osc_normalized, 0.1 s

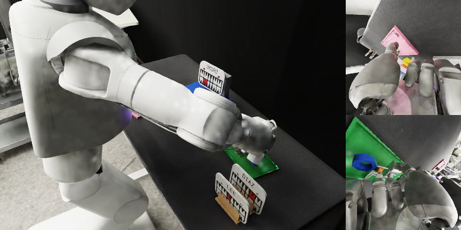R 462 -307 56, -17 22 -96, -98 -1 18, 15, tips -47 -81 194, -45 -105 194, -30 -74 98, -9 -79 96, 11 -86 85. L 263 351 48, 3 -44 -90, 98 19 -6, 62, tips -59 58 199, -57 133 200, -25 80 101, -5 81 94, 14 86 83. Camera -126 -782 819, 40 66 -63, 86 -52 0

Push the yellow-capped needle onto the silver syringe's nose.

[-0.003, -0.003, -0.002, 0.001, 0.008, -0.003, 1.00, 0.000, 0.000, 0.000, 0.000, 0.000, 0.000, 0.000, 0.000, 0.000, 0.000, 0.000, 0.000, 0.000, 0.000, 0.000, -0.007, 0.002, -0.004, 0.007, 0.001, -0.011, -0.38, 0.000, 0.000, 0.000, 0.000, 0.000, 0.000, 0.000, 0.000, 0.000, 0.000, 0.000, 0.000, 0.000, 0.000, 0.000]
